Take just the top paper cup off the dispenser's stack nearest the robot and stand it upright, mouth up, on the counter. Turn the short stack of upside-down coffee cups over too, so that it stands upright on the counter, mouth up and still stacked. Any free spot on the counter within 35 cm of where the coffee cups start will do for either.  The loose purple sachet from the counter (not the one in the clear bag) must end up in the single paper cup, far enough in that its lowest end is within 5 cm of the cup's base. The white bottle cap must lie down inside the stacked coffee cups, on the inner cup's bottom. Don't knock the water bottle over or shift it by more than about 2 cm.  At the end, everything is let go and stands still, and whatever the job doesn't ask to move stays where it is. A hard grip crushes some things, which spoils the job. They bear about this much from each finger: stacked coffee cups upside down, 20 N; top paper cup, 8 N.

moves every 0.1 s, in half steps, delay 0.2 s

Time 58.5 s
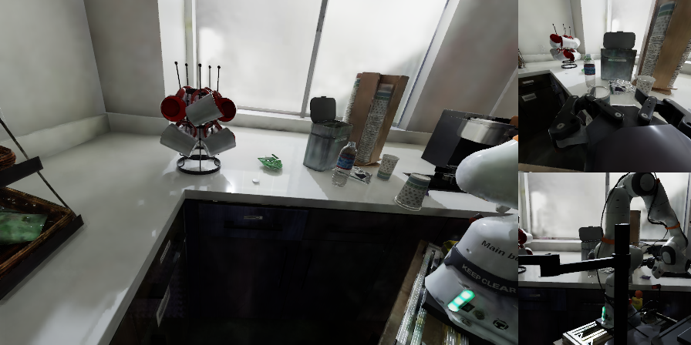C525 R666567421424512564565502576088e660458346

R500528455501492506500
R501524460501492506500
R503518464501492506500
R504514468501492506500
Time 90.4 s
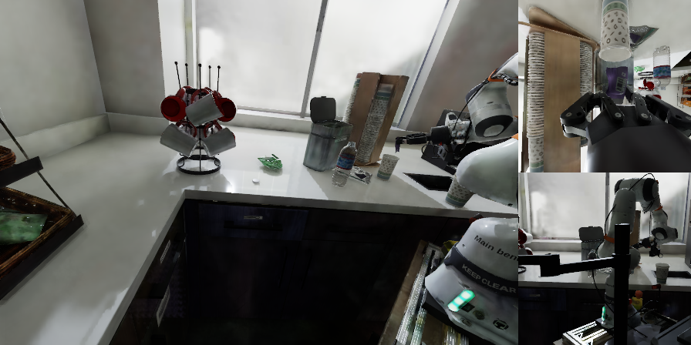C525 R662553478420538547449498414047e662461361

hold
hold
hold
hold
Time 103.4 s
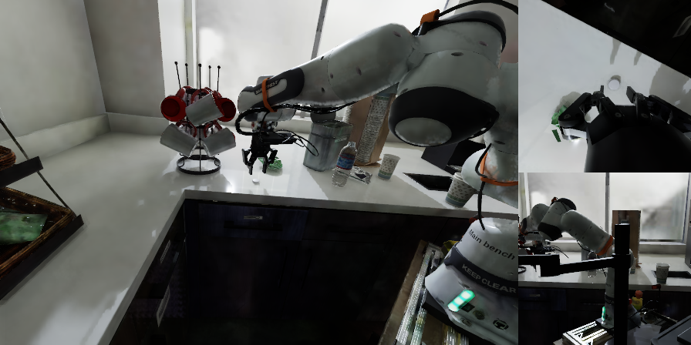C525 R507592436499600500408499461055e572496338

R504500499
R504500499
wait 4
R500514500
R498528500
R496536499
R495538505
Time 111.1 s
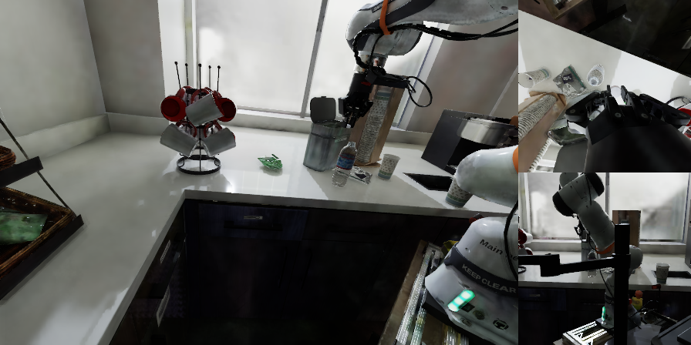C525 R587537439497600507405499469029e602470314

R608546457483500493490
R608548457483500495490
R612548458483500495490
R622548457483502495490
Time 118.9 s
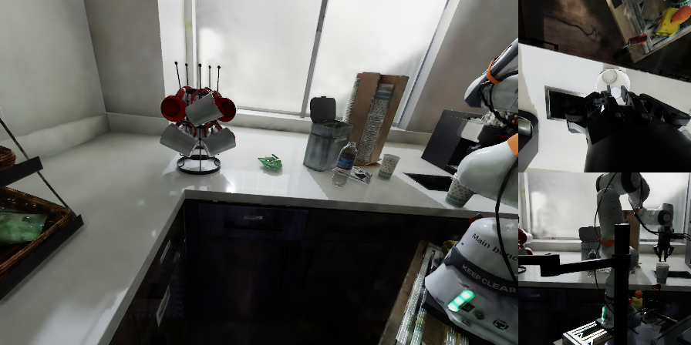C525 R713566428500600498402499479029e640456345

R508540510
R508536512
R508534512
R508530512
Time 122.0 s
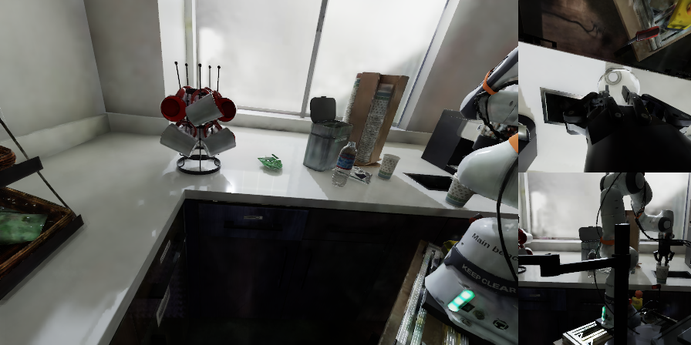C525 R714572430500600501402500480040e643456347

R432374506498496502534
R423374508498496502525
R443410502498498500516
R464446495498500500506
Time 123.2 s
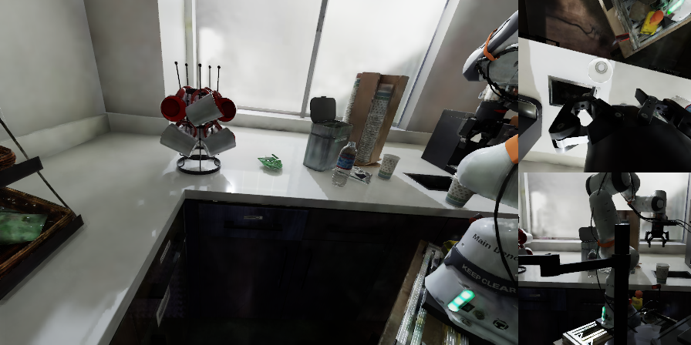C525 R702546432500600499402500478089e629456339

R502498502
hold
hold
hold
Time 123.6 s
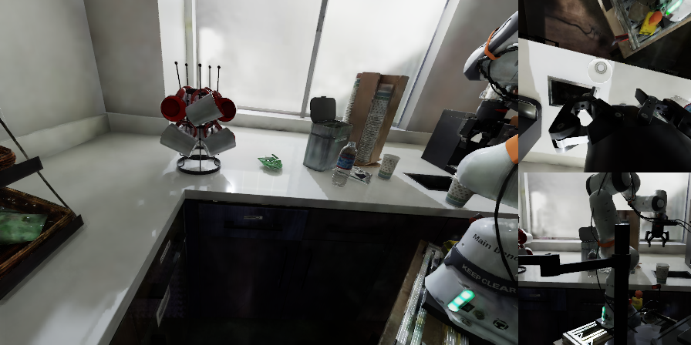C525 R702545432500600499402499478089e630456339

hold
hold
hold
hold
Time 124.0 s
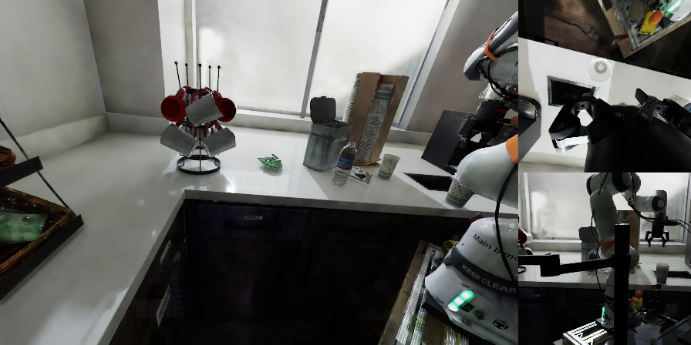C525 R702546432499600499402499478089e630456339

hold
hold
hold
hold
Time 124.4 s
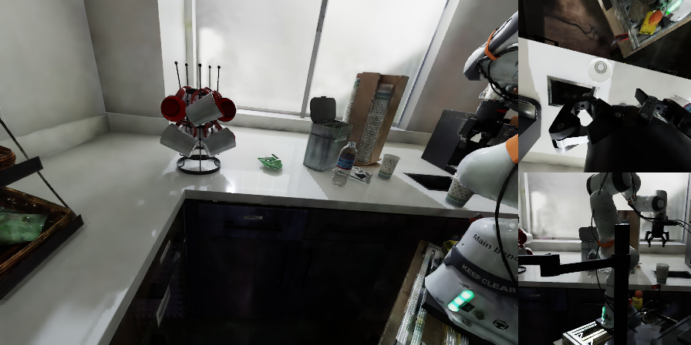C525 R702546432499600499402499478089e630456339

hold
hold
hold
hold
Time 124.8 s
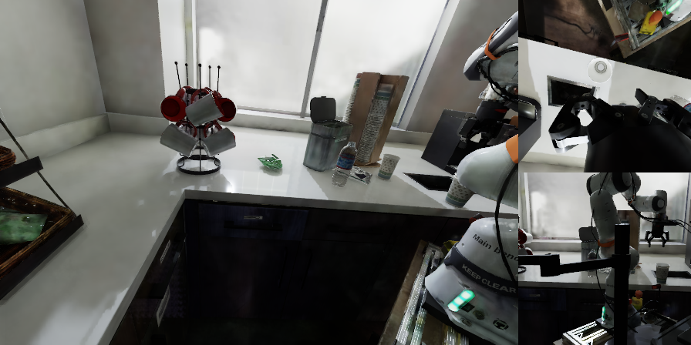C525 R702546432499600499402499478089e630456339

hold
hold
hold
hold
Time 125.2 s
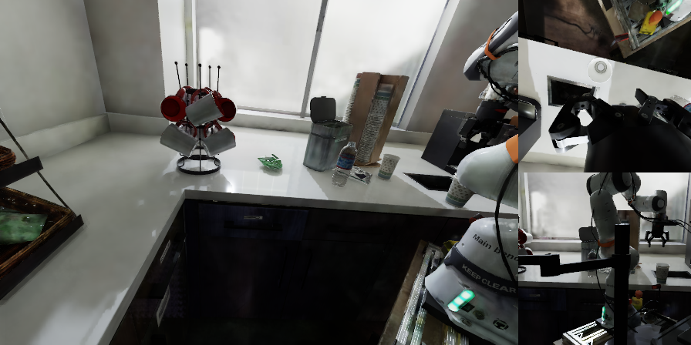C525 R702546432499600499402499478089e630456339

done
